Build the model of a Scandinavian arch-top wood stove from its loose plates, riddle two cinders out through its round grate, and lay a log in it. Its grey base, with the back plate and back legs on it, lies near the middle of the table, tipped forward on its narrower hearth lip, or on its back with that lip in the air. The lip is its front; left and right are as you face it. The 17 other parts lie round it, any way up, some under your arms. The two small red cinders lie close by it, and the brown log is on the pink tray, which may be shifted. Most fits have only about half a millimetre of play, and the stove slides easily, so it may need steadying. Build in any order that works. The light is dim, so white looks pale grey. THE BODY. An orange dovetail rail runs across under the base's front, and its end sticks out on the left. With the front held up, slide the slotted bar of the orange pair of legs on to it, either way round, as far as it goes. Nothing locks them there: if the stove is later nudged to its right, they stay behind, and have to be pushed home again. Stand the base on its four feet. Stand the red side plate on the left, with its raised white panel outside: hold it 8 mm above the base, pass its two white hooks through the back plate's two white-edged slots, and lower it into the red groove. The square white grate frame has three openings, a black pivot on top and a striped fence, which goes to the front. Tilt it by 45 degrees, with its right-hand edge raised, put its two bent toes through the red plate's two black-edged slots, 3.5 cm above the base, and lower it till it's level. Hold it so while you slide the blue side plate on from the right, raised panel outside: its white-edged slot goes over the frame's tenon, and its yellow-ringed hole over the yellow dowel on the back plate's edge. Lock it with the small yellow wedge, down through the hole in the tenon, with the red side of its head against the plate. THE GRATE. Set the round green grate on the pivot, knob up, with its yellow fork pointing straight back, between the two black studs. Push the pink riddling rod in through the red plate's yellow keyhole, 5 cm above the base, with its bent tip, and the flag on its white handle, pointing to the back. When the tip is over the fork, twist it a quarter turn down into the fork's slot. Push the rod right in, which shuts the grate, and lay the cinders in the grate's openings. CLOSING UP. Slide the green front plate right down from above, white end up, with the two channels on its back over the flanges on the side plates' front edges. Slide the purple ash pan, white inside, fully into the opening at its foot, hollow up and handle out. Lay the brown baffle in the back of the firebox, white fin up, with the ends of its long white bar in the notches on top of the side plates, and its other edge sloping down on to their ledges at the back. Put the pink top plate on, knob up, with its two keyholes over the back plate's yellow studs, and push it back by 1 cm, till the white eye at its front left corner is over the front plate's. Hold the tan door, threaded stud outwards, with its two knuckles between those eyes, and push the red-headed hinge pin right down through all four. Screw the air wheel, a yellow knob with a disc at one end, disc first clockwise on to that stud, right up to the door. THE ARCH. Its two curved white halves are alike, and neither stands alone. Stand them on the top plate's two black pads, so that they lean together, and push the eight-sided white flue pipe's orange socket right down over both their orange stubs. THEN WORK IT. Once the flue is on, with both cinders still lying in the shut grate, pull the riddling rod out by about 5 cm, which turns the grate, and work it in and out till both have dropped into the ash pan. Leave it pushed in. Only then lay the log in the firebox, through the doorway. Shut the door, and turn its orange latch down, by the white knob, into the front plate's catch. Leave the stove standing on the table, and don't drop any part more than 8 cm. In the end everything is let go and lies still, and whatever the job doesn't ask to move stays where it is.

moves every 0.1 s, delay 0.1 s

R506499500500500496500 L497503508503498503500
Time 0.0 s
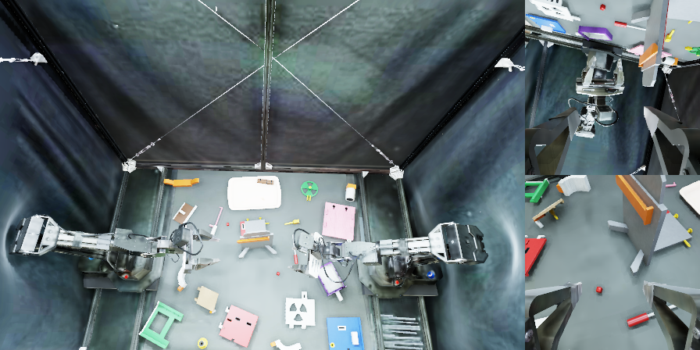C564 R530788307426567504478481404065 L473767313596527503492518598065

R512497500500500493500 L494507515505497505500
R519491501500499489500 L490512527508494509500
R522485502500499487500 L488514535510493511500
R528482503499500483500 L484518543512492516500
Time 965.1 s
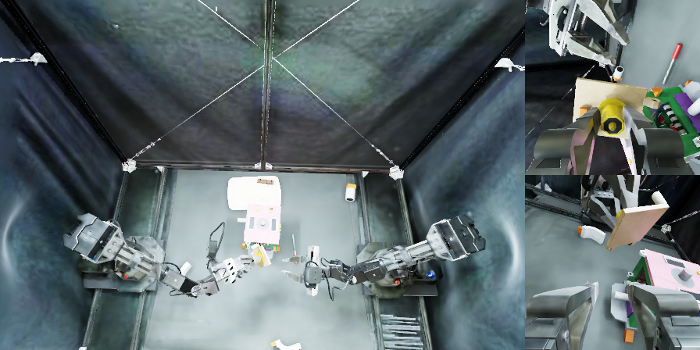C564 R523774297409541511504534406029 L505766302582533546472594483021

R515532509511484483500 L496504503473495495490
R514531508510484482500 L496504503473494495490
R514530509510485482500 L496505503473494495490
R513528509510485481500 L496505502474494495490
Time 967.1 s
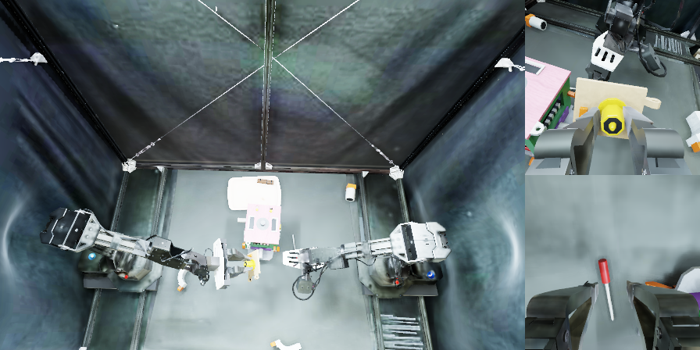C564 R542807310489599513599511497029 L500764296584553506519481404021

R506510493504494490500 L498503501472490498490
R504508492501497493500 L499503502480493499490
R504506492498499496500 L500503502490496499490
R504505491497501498500 L500503502495498500490
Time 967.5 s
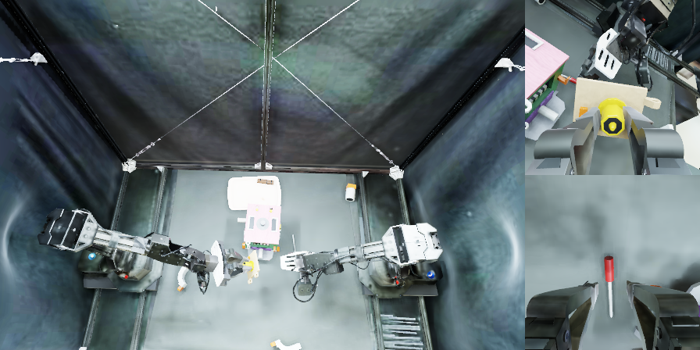C564 R543809311497598520600502505029 L500764296585552499526457414021

R504505491496501498500 L501503503497499500490
R503504491496502499500 L501503503497498501490
R504505491496502498500 L501503503497498501490
R503504491496502499500 L501503503497498500490
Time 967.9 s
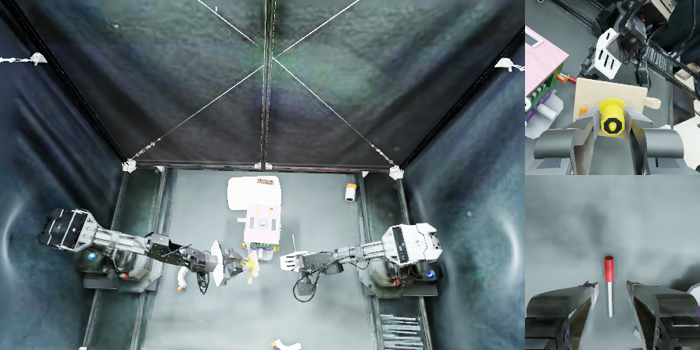C564 R543809311497598520600502506029 L500764296585552499526455414021

R503505491497502499500 L501502502
R504505491497502498500 L501502502
R504505491496502498500 L501503502
R504504491496502499500 L501503502
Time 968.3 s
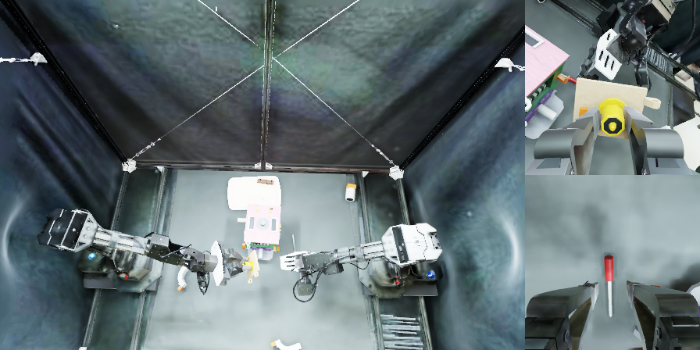C564 R543809311497598520600502506029 L500764296586551499526455415021

R504504491496502499500 L501503502
R504505491496502499500 L501503502
R504506492497501497500 L499504502488496500490
R505506492499500496500 L498504501479493500490
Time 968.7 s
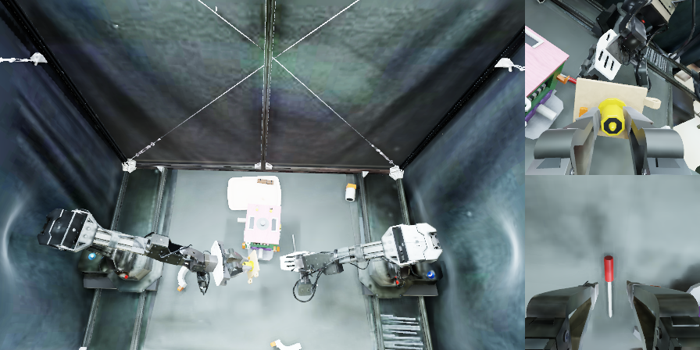C564 R543809311497598520600502506029 L500764296586551498526453416021

R505506492498500496500 L498504501473491499490
R504505490497500497500 L498503500471490499490
R504505491497501498500 L498502500471490499490
R504505491497501498500 L498502500471490499490
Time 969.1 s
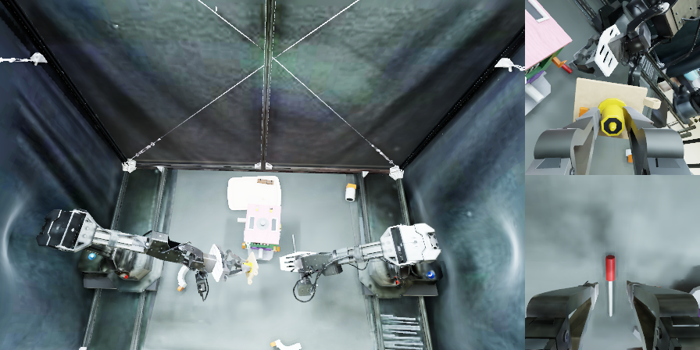C564 R543809311499598522600500508029 L499764296587549491533430437021

R504505491496502498500 L498501500470490499490
R504505490496502498500 L498502501470490499490
R503504490496502499500 L498502501470490499490
R504505491497502499500 L498502502470490500490
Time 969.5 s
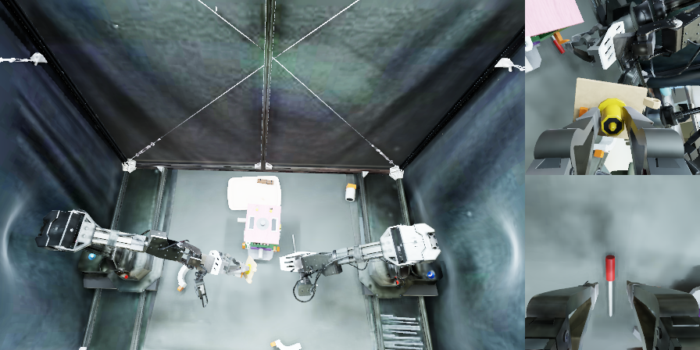C564 R543809311499598522600499508029 L498764296588544485536415462021

R504505491497502498500 L498502501470490500490
R505505491496501498500 L499502501471491499490
R504505491496502498500 L499501501470491499490
R504505491496502499500 L499502502470490500490
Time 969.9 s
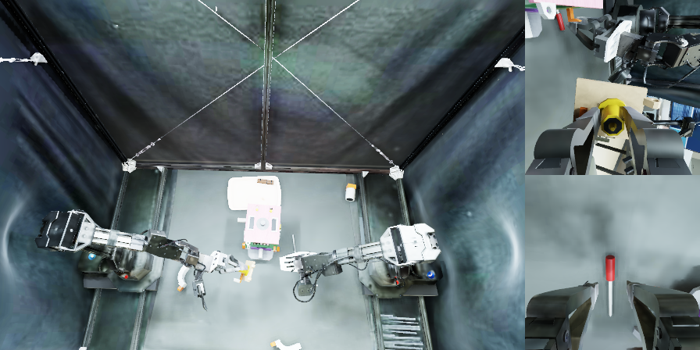C564 R543809311499598522600499508029 L496763295591537479538407500021

R504505491496502499500 L499504503470491501490
R504505491496502499500 L499505503470491501490
R505505491497502498500 L499505503470491501490
R505505492497502498500 L500505503470491501490
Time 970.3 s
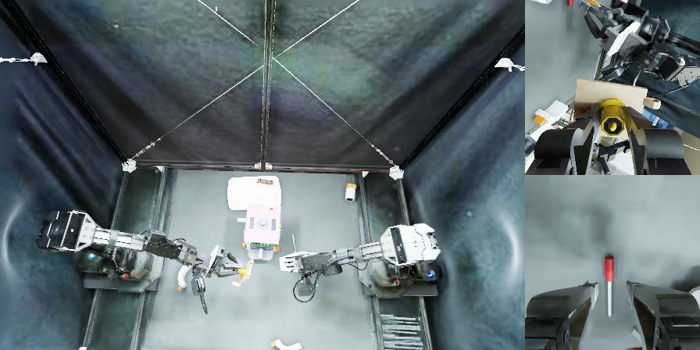C564 R543809311498598522600500508029 L495764296592530476537413533021

R505505491496502498500 L500505503470491500490
R505505491496502498500 L499505504470491500490
R505505491496502498500 L499505504470492501490
R505505491496502498500 L499505504470492501490
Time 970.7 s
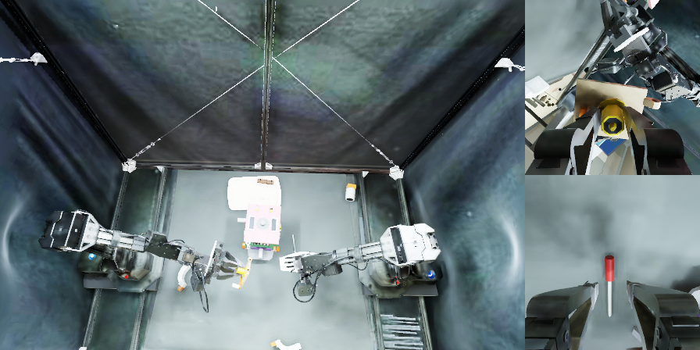C564 R543809311499598522600500508029 L494765296594522475533430563021

R504505491496502498500 L500505504471493501490
R504505491496502498500 L499505504471493500490
R504505492497502499500 L499505504471493500490
R505505492497502498500 L499504504471493500490
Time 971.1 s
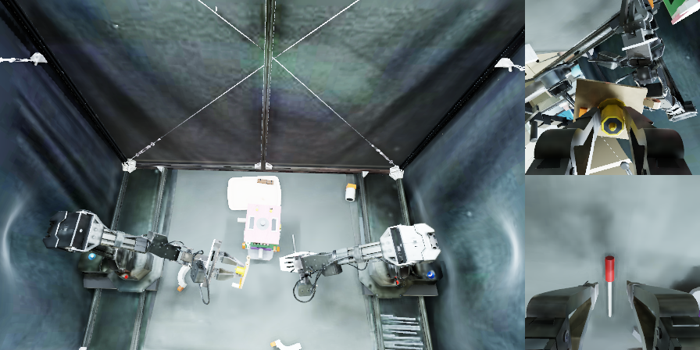C564 R543809311499598522600500508029 L493766296596515475529452583021

R505505491496502498500 L499505503471494500490
R504505491496502498500 L499505501471494500490
R504505491496502499500 L499506502471494500490
R504505491496502499500 L499505502471495500490
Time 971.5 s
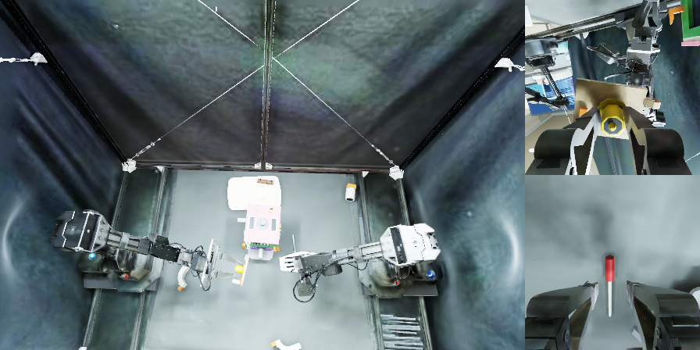C564 R543809311499598522600499508029 L493767297598505479522487597021

R505505491496502498500 L495514504476496500490
R505505492497502498500 L492521505480496500490
R505505491496502498500 L494533511488497500490
R505505491496502498500 L497541517494498500490
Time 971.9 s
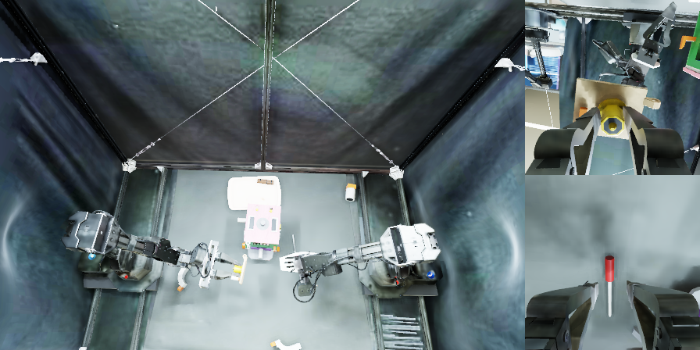C564 R543809311499598522600500508029 L491774297598500480520511597021

R505505491496502498500 L499541522497498500490
R505505492497502499500 L500536524498497500490
R504505492497502499500 L499528519
R505505491496502498500 L500521515
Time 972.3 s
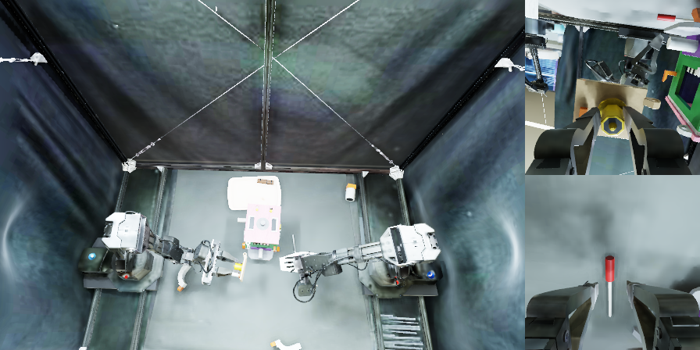C564 R543809311498598522600500508029 L491787302598501481519513597021

R505505491496502498500 L501510511
R505505491496502498500 L501504508
R505505491496502498500 L501501507
R505505491496502498500 L501500506
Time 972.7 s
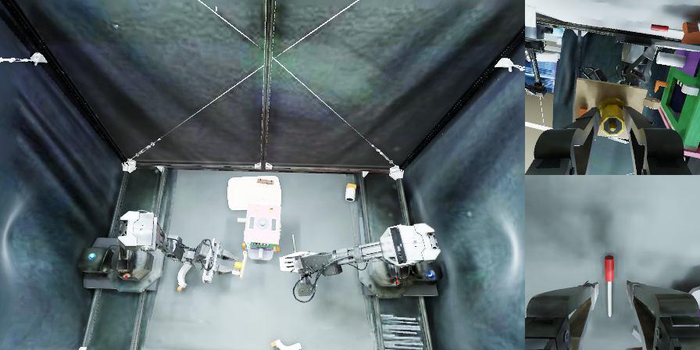C564 R543809311499598522600500508029 L491789303598501480519513597021

R505505492497502498500 L501500507
R505505492497502498500 L501500507
R505505491496502498500 L501501507
R505505491496502498500 L501500507
R504505492497502499500 L500500506
R505505492497502498500 L501500507
R505505491496502498500 L501500507
R505505491496502498500 L501500507
R504505491496502499500 L500500506
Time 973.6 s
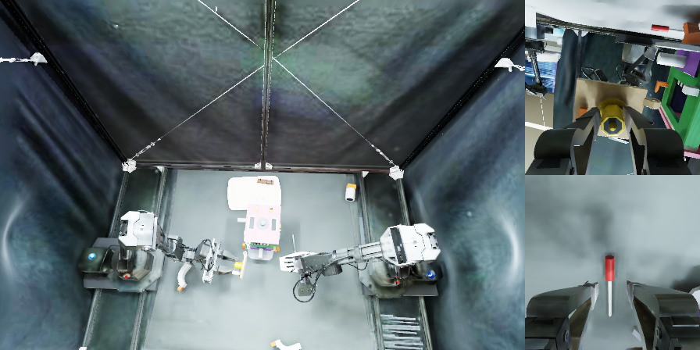C564 R543809311499598522600500508029 L491789303598500480520513597021

R504505491496502499500 L500500507
R504505491496502498500 L501500506
R505505492497502498500 L501500507
R505505492497502498500 L501499507
R507510495496502498500 L501499507
R509516497496503497500 L501500507
R509520498496503497500 L500500507
R510520499497503497500 L501500507
R509519498497504498500 L501500506
R509518497497503498500 L501500507
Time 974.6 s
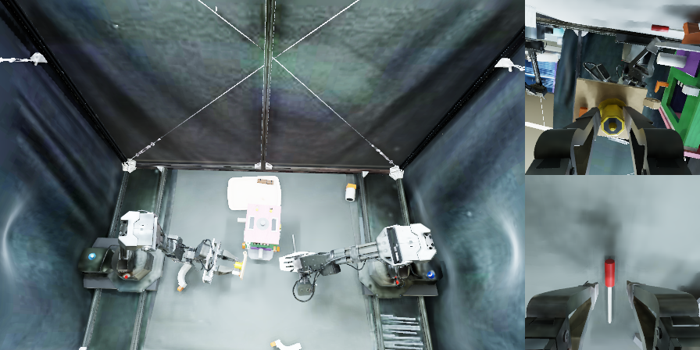C564 R543813312499598521600500508029 L491789303598500480520513597021

R509514496497503497500 L501500506
R509514496496504497500 L501500506
R510514497496504497500 L501500507
R509513497497504498500 L501500506
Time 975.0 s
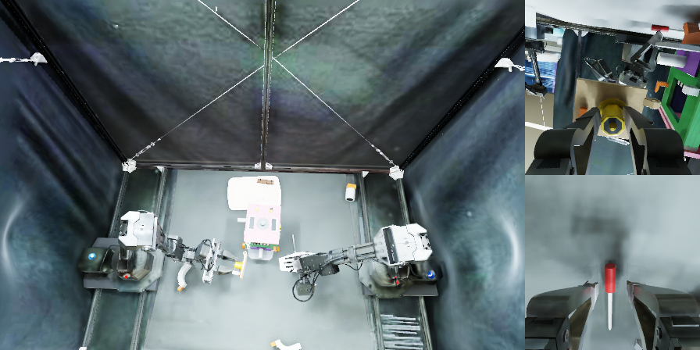C564 R543816312499598521600499509029 L491789303598500480520513597021

R510511496497504498500 L501500507
R510509495497503497500 L501500507
R507507494497502498500 L501500507
R505505492497502498500 L501500507
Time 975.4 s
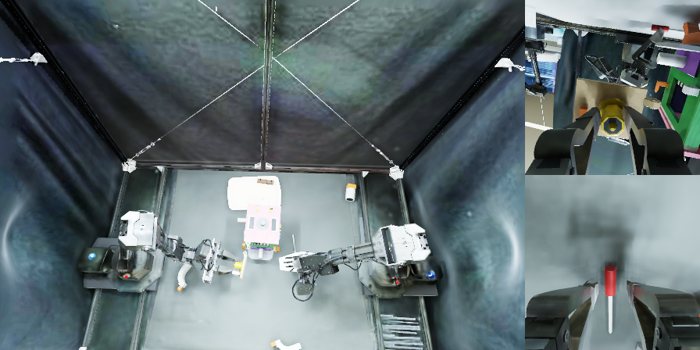C564 R543817312499598521600500508029 L491789303598500480520513597021

R505505492497502498500 L501500507
R505505493496503498500 L500500506
R505505493497502498500 L500501505
R504505493497502499500 L500500505
R504505493497502499500 L500500505
R505505493497503498500 L500501505
R505505493497503498500 L501500505
R505505493496503498500 L500500504
R505505492496502499500 L500501504
R505505493497503498500 L500500504
R505504493497503499500 L500500504
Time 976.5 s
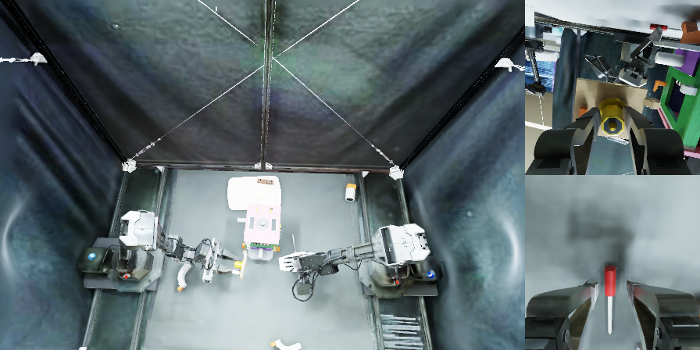C564 R543817313499598521600499509029 L491789304598500481519513597021

R505505493497502498500 L500501504
R504504493497502499500 L500501504
R505505493497503498500 L500500504
R507507490496504498500 L500500504
R507508488495505498500 L500501504
R508510487494506497500 L500500504
R508509486494505497500 L500500504
R506508487495504498500 L500500504
R505508489496503498500 L500500504
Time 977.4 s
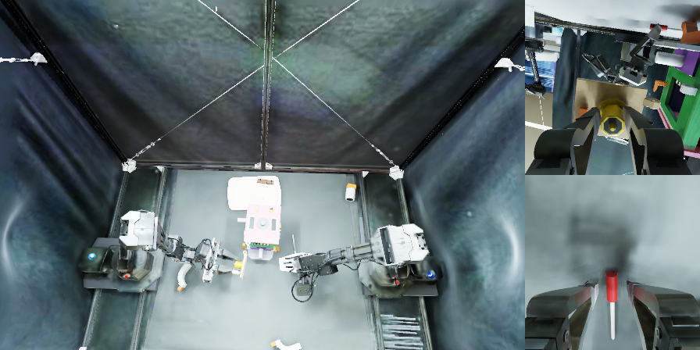C564 R543818311500598519600499506029 L491789304598500481519513597021

R506507490496503498500 L500500504
R506507489496503498500 L500500504
R506507490496503498500 L500500504
R506507490496503498500 L500500504
R506507490496503498500 L500500504
R506507490496503498500 L500501504
R506507490496503498500 L500501504
R506507490496503498500 L500500504
R506507490496503498500 L500500504
R506507490496503498500 L500500504
R507507491497502498500 L500500504
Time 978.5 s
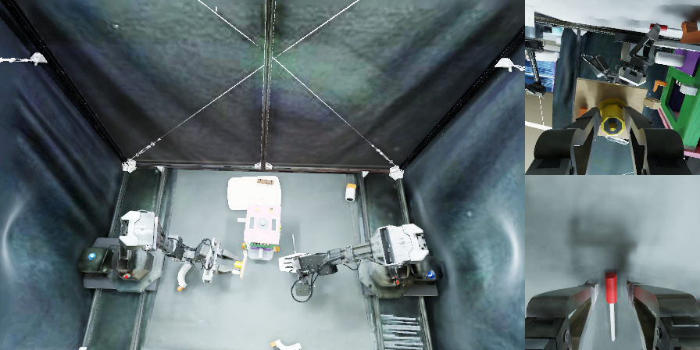C564 R543818311500598519600499505029 L491789304598500481519513597021

R507507492497502498500 L500500504
R507507492497502498500 L500500504
R506507492497501497500 L500500504
R507507492497502498500 L500501504
R506506492497502498500 L500500504
R506507492497502498500 L500500504
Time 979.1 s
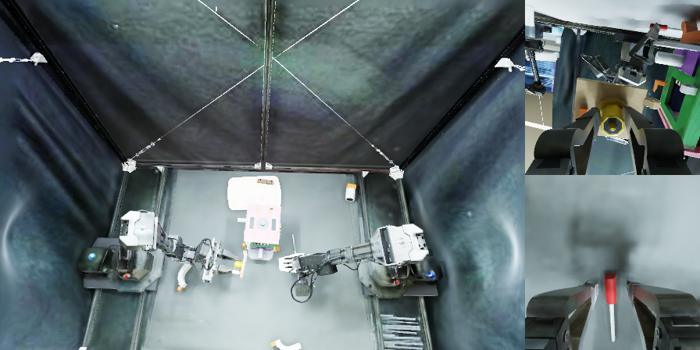C564 R543818311500598518600499504029 L491789304598500481519513597021

R506507492497501498500 L500500504
R506507492497501498500 L500500503
R506507492497502498500 L500500502
R506507492497502498500 L500500503
R507507492497501498470 L500500503
R507507492497501497470 L500500503
R509507493498501496484 L500500503
R509507494498501496490 L500500503
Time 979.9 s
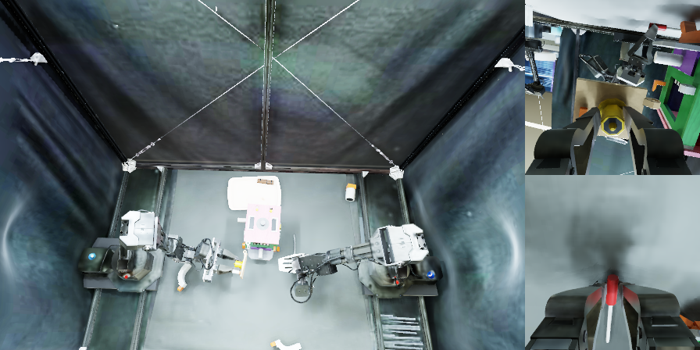C564 R542818310499598518600500504011 L491789304598500481519513597021

R510507494498501496490 L500500502
R509506494498501497490
R509506493498501497490
R510507494498501497490
R509506494498501497490 L500500502
R509507494498501497490
R509507494498501497490
R509507494498501497490
R509507494498501497490
R509507494498501497490
R508506494498501497490
R508506494498501497490
R506496498500499498490 L501501501
R504485502501498499490 L501501503
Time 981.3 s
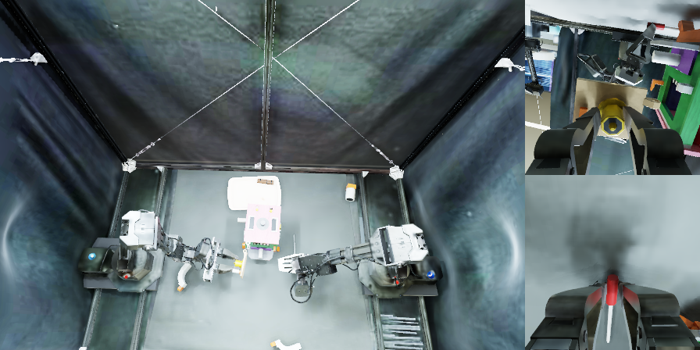C564 R542818310500598518600500505011 L491789305598500482518513598021

R503469502 L502501505
R500454500 L502500505
R498437499 L502501504
R498423499 L502501503
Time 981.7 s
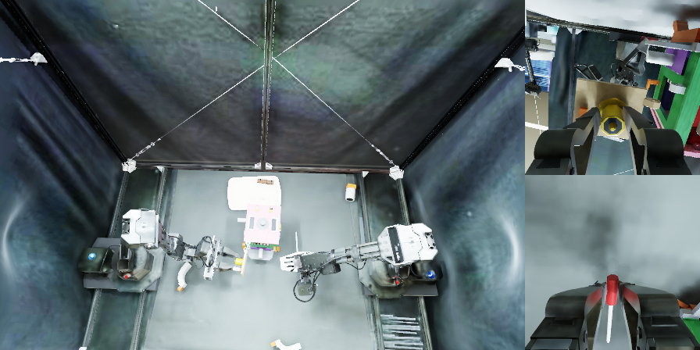C564 R544806311502598520600496507011 L492789307599500483517513598021

R499416498 L503501504
R499415498 L503501504
R499416499 L502501504
R498416498 L502502504
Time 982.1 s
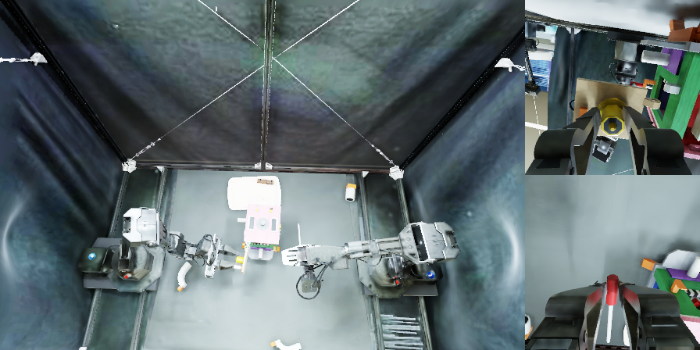C564 R544782311502598520600497507011 L492789308598499483517512598021

R491428499498502504490 L502502504
R486440500497502505490 L502501504
R486460500491504512490 L502501504
R488477501487507517490 L503501503
